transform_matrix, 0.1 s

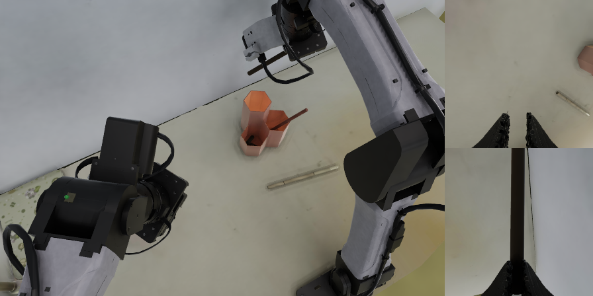R 425 -335 228, 24 -36 -90, 94 -14 30, 9. L 268 6 175, 16 -32 -94, 46 -81 35, 15. Camera 104 -2 700, 37 -19 -91, -46 -89 0
right matrix: 0.235 0.942 0.238 0.425 0.923 -0.140 -0.359 -0.335 -0.305 0.304 -0.902 0.228; gripper: 0.009
left matrix: 0.873 0.461 0.156 0.268 0.487 -0.814 -0.318 0.006 -0.019 0.354 -0.935 0.175; gripper: 0.015

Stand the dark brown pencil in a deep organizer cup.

right matrix: 0.125 0.960 0.250 0.420 0.831 0.036 -0.554 -0.323 -0.542 0.277 -0.794 0.263; gripper: 0.000
left matrix: 0.873 0.462 0.157 0.268 0.487 -0.814 -0.317 0.006 -0.019 0.353 -0.936 0.175
